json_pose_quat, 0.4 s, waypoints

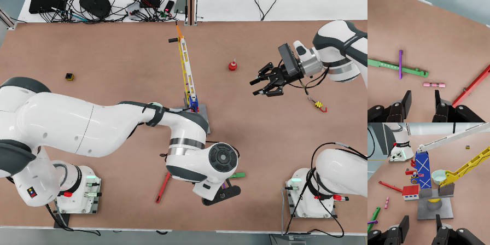R 334 -244 303, -14 80 -58, 99 13 -5, 45. L -1 -57 206, 0 3 -100, -34 94 3, 39. Camera -124 9 1060, 38 3 -93, 2 -100 -3
{"right": {"position": [0.334, -0.244, 0.303], "rotation": [0.357, -0.593, -0.663, -0.285], "gripper": 0.045}, "left": {"position": [-0.001, -0.057, 0.206], "rotation": [0.004, -0.172, 0.985, 0.015], "gripper": 0.039}}

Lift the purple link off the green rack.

{"right": {"gripper": 0.046}, "left": {"position": [0.006, -0.133, 0.100], "rotation": [-0.002, -0.154, 0.988, 0.004], "gripper": 0.040}}
